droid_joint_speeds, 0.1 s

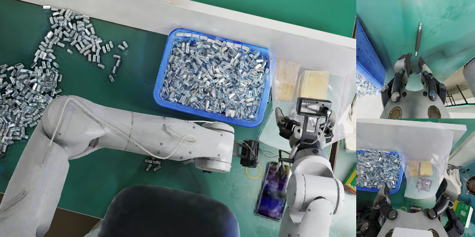R joints -88 -80 93 -127 -77 -3 63, 464 -247 213, 83 11 -54, 13 -99 0, 121. L joints 12 -88 12 -82 21 0 -73, 316 -56 60, 2 0 -100, -99 -11 -2, 15. Camera 183 -5 1266, 18 4 -98, 24 -97 0

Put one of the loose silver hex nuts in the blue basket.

[0.00, 0.00, 0.00, 0.00, 0.00, 0.00, 0.00, 0.00, 0.01, -0.09, 0.08, 0.13, -0.03, -0.13, 0.07, 0.87]
